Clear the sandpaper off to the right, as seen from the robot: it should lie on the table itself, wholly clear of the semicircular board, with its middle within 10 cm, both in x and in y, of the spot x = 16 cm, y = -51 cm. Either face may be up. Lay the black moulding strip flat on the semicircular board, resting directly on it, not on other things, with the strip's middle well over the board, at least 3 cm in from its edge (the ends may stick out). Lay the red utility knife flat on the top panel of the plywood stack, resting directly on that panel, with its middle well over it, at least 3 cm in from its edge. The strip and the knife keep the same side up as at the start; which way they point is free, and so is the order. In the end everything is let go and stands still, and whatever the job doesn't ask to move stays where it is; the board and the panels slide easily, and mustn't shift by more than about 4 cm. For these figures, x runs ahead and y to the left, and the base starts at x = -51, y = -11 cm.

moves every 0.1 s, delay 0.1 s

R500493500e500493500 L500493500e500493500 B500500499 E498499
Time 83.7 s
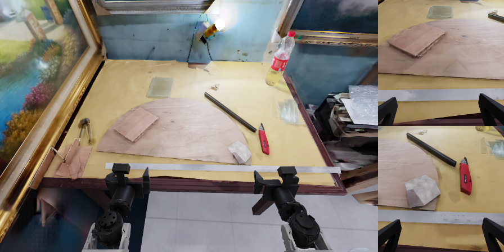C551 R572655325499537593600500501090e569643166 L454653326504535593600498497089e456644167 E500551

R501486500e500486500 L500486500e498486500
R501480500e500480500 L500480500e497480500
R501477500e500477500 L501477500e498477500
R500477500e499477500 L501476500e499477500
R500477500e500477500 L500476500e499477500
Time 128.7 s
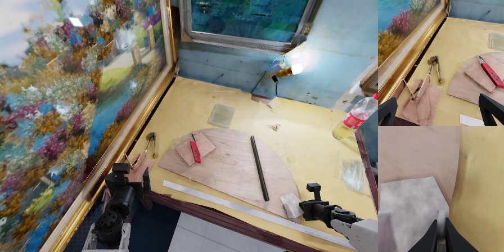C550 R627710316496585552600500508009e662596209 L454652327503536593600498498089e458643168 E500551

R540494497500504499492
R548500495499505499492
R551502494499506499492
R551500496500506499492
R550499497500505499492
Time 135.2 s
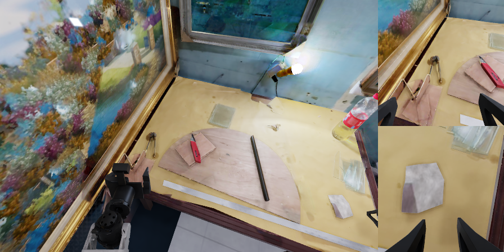C550 R681691301506585552599500489035e674548222 L454652327503536593600498498089e458643168 E500551

R501498500
R501498500
done
